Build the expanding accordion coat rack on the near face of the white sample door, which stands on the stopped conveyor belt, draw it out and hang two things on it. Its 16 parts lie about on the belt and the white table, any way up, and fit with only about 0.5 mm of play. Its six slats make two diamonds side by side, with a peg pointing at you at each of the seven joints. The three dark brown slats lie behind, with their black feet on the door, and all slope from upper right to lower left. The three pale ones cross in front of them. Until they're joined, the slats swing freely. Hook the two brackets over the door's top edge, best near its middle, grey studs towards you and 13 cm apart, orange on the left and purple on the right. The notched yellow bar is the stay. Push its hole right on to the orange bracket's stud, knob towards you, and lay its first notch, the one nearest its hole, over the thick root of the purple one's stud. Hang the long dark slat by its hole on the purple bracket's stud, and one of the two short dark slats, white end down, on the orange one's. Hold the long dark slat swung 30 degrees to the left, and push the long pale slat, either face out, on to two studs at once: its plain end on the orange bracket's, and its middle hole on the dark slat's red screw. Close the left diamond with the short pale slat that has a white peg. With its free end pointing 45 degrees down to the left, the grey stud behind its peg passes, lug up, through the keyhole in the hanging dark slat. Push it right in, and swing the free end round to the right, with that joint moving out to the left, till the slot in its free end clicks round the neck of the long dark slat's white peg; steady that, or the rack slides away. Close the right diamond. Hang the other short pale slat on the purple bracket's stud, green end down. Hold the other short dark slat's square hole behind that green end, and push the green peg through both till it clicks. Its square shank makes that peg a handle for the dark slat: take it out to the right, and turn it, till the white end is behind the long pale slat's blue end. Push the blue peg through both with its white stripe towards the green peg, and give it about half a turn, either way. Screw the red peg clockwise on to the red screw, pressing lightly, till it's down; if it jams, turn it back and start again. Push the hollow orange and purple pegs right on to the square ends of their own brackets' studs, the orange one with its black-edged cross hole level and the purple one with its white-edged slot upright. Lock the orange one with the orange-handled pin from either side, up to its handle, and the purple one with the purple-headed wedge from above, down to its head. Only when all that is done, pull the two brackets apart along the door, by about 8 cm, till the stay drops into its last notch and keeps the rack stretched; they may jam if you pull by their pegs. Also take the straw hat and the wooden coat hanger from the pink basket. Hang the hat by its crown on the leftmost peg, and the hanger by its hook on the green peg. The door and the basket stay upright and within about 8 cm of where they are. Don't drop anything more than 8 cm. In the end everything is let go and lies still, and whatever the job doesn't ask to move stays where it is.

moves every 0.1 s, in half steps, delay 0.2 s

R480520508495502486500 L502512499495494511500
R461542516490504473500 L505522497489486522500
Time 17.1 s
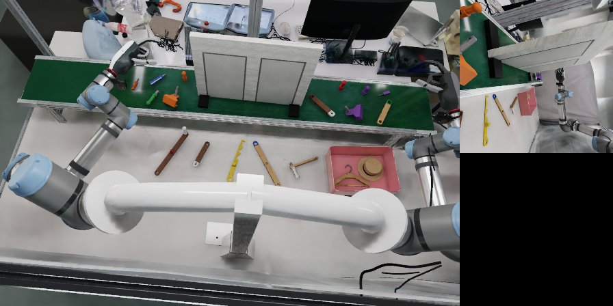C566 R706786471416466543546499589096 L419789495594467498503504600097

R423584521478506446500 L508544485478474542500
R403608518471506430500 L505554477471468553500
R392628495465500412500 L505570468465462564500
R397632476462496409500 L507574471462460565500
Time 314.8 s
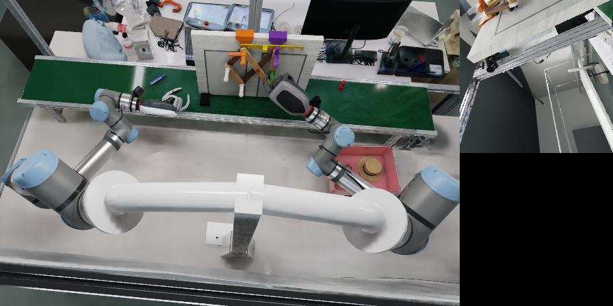C566 R547793466454551573427431503046 L441825469557532576579506438033

L372546581452508522500
L379552587462510530500
L379550587470510532500
L402538567481506528500
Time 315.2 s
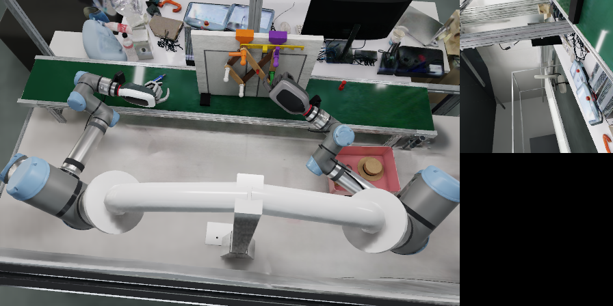C566 R547793466454551573428431503046 L417833483554560559576496435033

L423526550487502522500
L462512520495500511500
L481506510
hold
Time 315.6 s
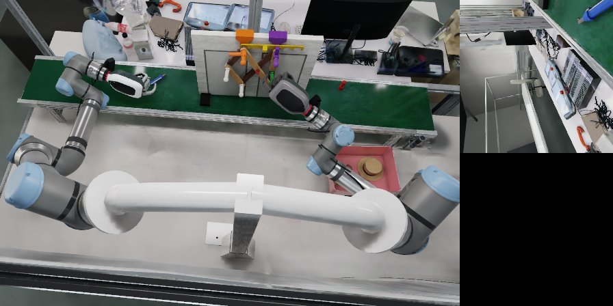C566 R546793466454551573428431503046 L402839493546573551574500433033

hold
hold
R502500500500500500460 L502508511
R502500500500500500460 L503516523
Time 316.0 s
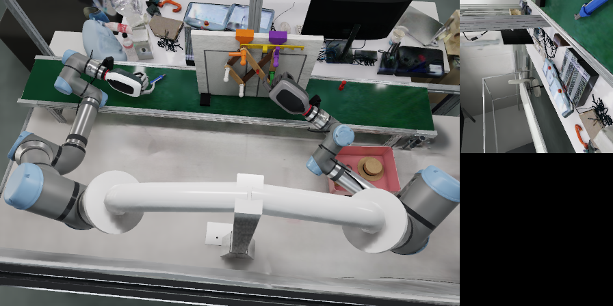C566 R546793466454551573428431503047 L402839493546573551574500433033

R500500500500500500475 L509530547
R500500500498500500492 L517540559
R500500500498500500492 L518544554
R500500500500500500492 L518540539
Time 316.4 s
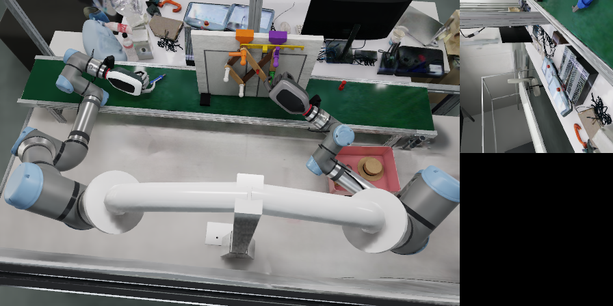C566 R547793466454551573428431503013 L403843500546573551574500433033

L512534519
L510532511
L508526502
L506520501
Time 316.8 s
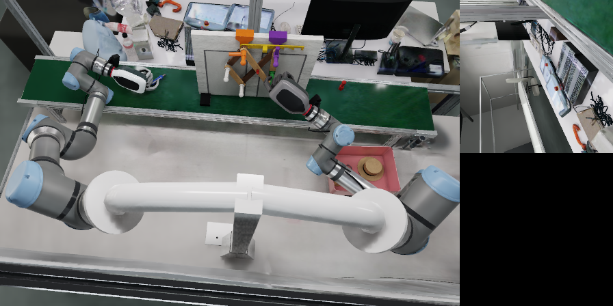C566 R547793466454551573428431502013 L405850505546573551574500433033

L504512501
L504506501
L504502499
L504500499
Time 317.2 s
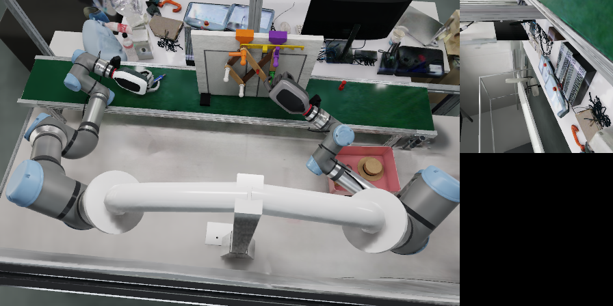C566 R547793466454551573428431503013 L405852505546573551574500433033

hold
hold
hold
hold
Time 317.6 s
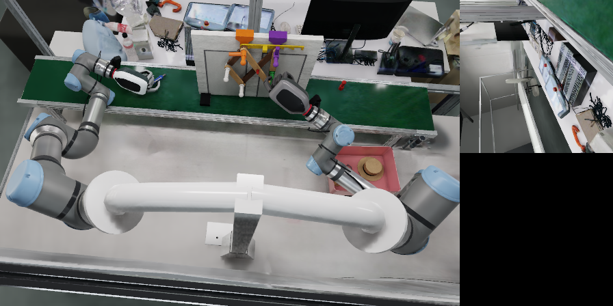C566 R547793466454551573428431503013 L405852505546573551574500433033

hold
L500500500500502500486
L500500500500502500486
L500500502500502500495
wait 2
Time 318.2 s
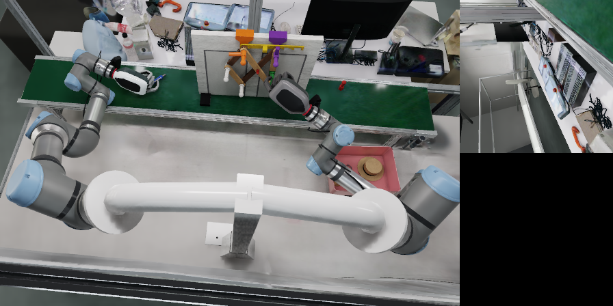C566 R547793466454551573428431503013 L406852505546573550573500432018

hold
hold
L500500500
L500502500
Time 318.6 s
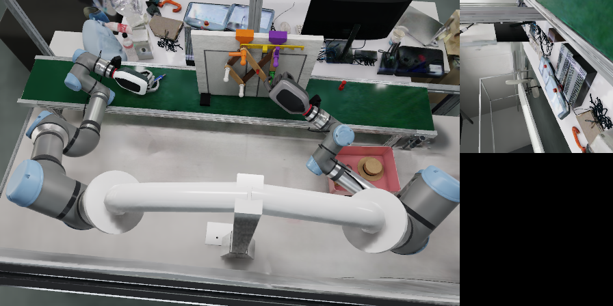C566 R547793466454551573428431503013 L405853505546573550573500432018

L500504500
L500506500
L500506500
L502506500
L502504499
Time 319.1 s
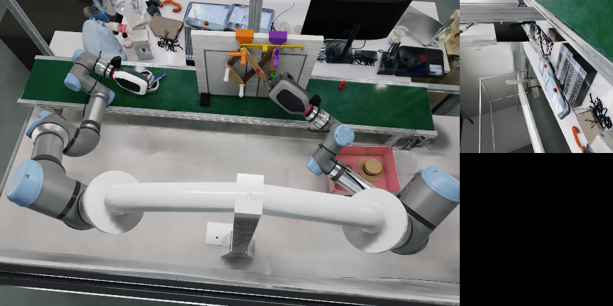C566 R547793466454551573428431503013 L405853505546573551573500432018

L502504499
hold
L500506498
hold
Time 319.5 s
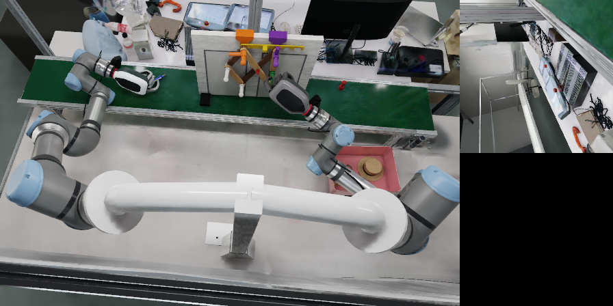C566 R547793466454551573428431503013 L405853505546573550573500432018

L502500500500500500482
L498500500498500500482
L498500500498500500491
L500500500500500500491
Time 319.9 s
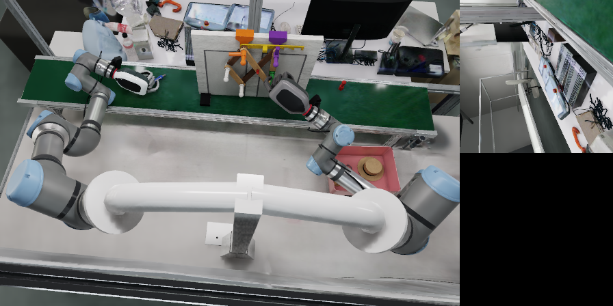C566 R547793466454551573428431503013 L406854505546573550573500432014

L500500500500498500491
hold
hold
hold
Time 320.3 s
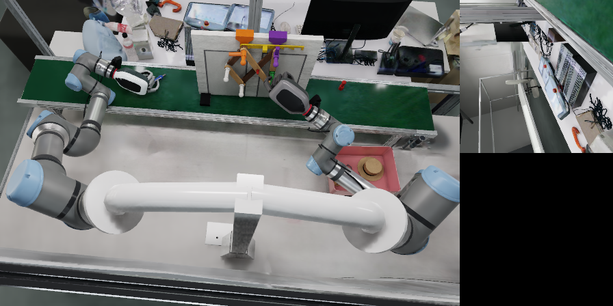C566 R547793466454551573428431503013 L406854505546573550574500432014

hold
hold
L500490500
L498478500
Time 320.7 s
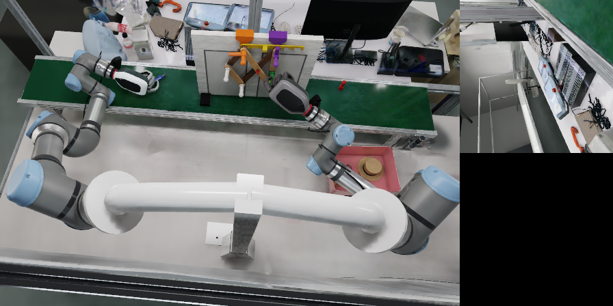C566 R547793466454551573428431503013 L406853505546573550574500432014

L498458500
L495440503
L495444503
L493456503
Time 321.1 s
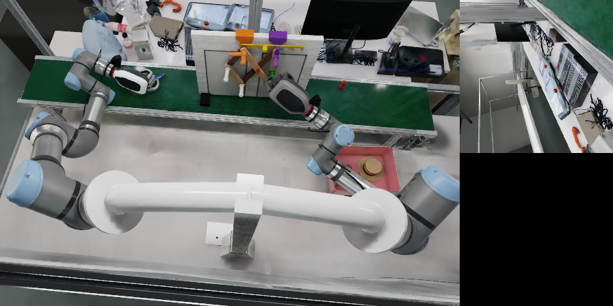C566 R547793466454551573428431503013 L406848505546573550573500432014

L496476501
L496486501
L496494501
L496494501
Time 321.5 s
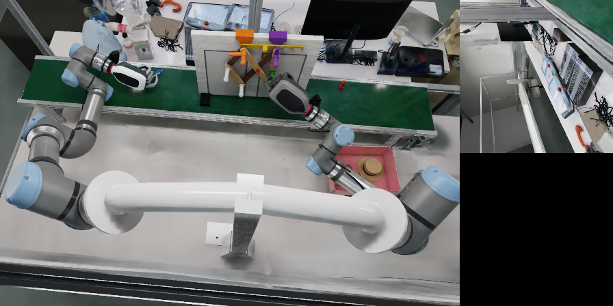C566 R547793466454551573428431503013 L406843505546573550574500432014

L496494501
L498496501
hold
hold
hold
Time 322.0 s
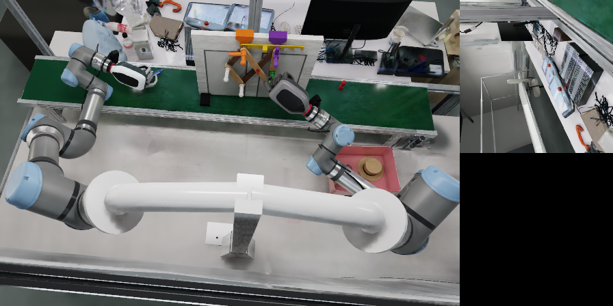C566 R547793466454551573428431503013 L406842505546573550574500432014

R504500499499500506492 L507492497
R508500500499500512492 L514482495499500498491
R518500500500500525492 L551476477490494491491
R527500500501500531492 L583478462481490485491
R531498499502500537492 L606474434477482482491
R531498499502500537492 L599474427478476480491
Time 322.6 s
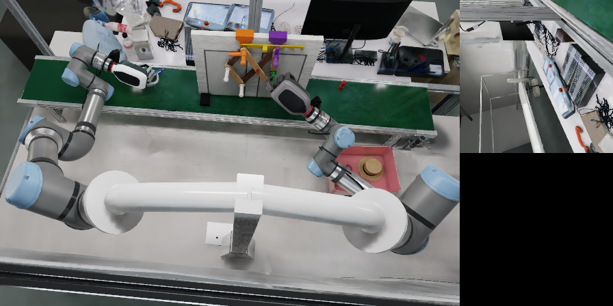C566 R549793465448545573437423502013 L413838502548574548576493435014

R533496500502500537492 L587460407480468481491
R535496500500500535492 L577456401481464483491
R535492500500500533492 L579446389484466488491
R535492500501500531492 L583450384486466491491
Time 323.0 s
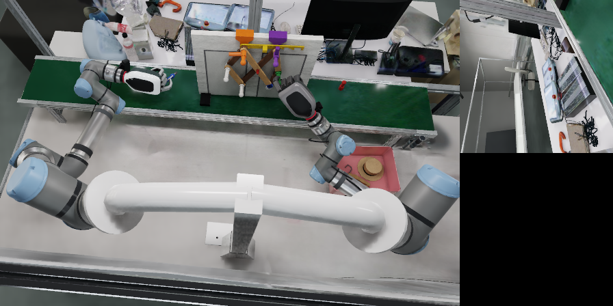C566 R555792465439531573456410501013 L429831488548574547584476452014

R535488500502500527492 L599456385489470493491
R535488500500500525492 L608460388489474493491
R527490500500500518492 L621468397491480496491
R520494501499500514492 L626472402491482496491
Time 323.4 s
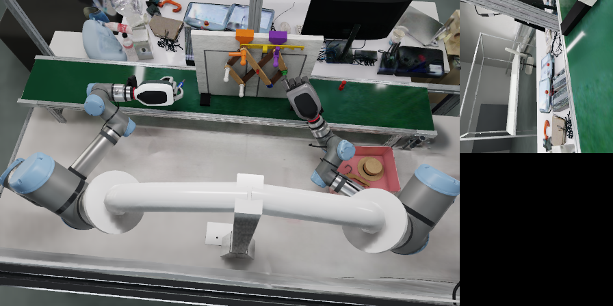C566 R561789465434519573473404500013 L446822468542575551591469471014

R510496500501500506492 L633478408494484499491
R504500501 L638480409496484499491
L641488414498486501491
L645494417500486502491
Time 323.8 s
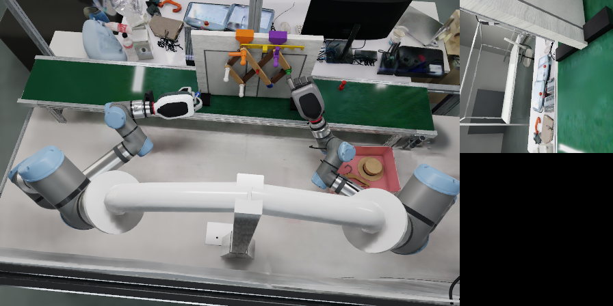C566 R563788465433514573479402500013 L468817451537577552593466484014

L648502430501488504491
L652508437503486505491
L658514455507486506491
L661516464509486506491
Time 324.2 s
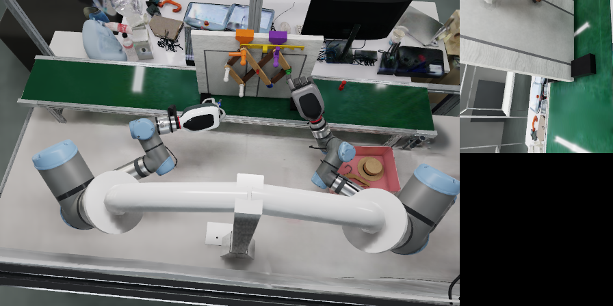C566 R563788465433514573479402500013 L493817439530578555595469492014

L662520484511488507491
L662520493509488506491
L663522507509486506491
L663520515507484504491
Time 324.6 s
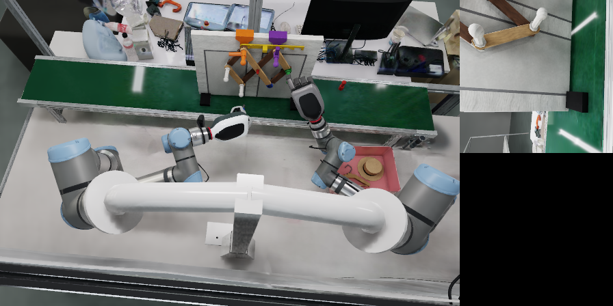C566 R563788465433514573479402500013 L522820435522575562596473499014

L657516531507484504491
L649512539504482501491
L611506553502486500491
L576502561500490498491
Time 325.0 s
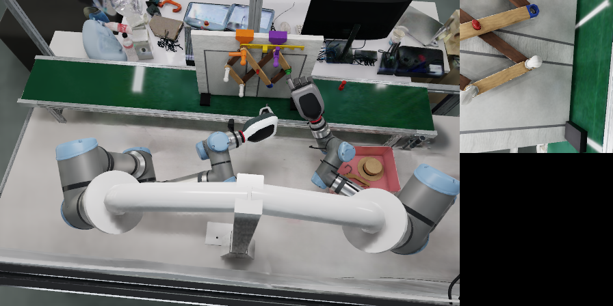C566 R563788465433514573479402500013 L549824440513573567597475508014

L532500555
L516498545
L506498520
L506498508
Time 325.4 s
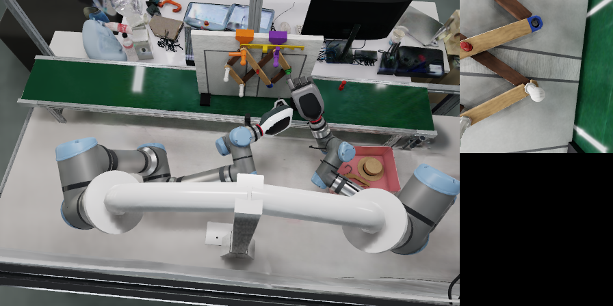C566 R563788465433514573479402500013 L558824450510572568596475512014

L505498497
L505498497
L503500497
hold
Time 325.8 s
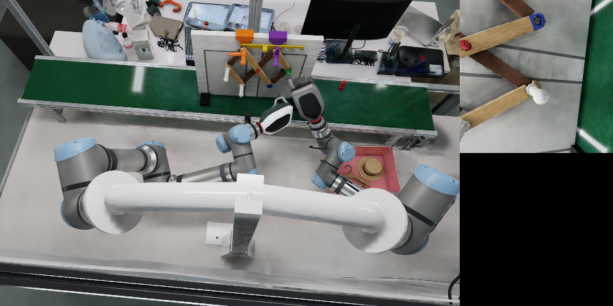C566 R563789465433514573479402500013 L558824451511573568596475512014

hold
hold
hold
R500500500499500504492
hold
R498500500501500506492
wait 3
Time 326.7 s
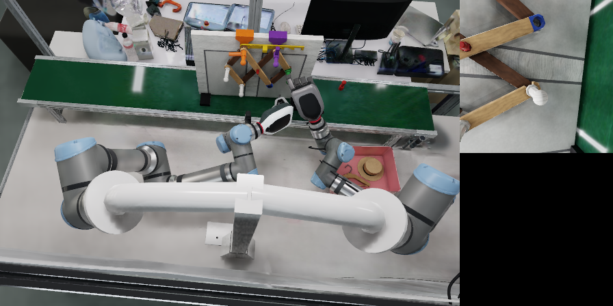C566 R563789465433513573482402500013 L558824451511573568596475512014

hold
L493496503
L486492505
L471484512
L459480519501500502491
L452476522
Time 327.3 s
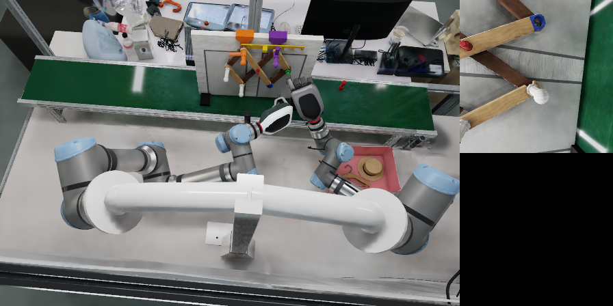C566 R563789465433513573482402500013 L557823451511573568596475512014

L452474522501500504491
L460478521
L466482523
L481492520
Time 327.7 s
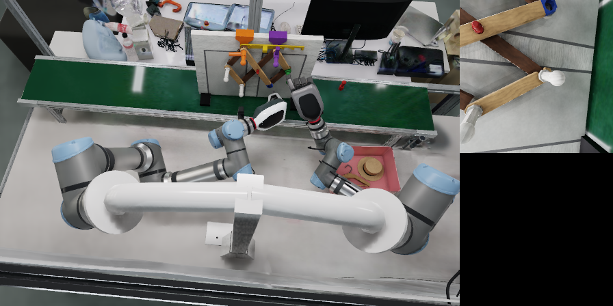C566 R563789465433512573482402500013 L549818454510573568597476511014

L488494516
L496498509
L498498508
L499498506
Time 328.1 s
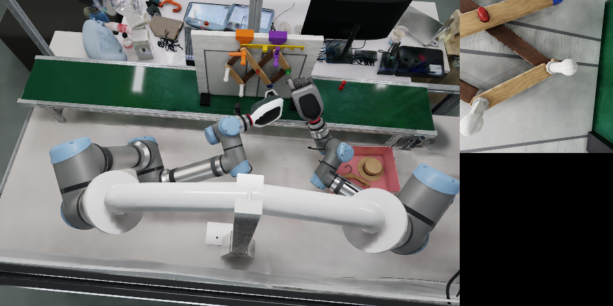C566 R563789465433512573482402500013 L547817457510573568597476511014

L499498506
L499496504
L499496504
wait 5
L499500504
L499500506
L499500512
L501502515
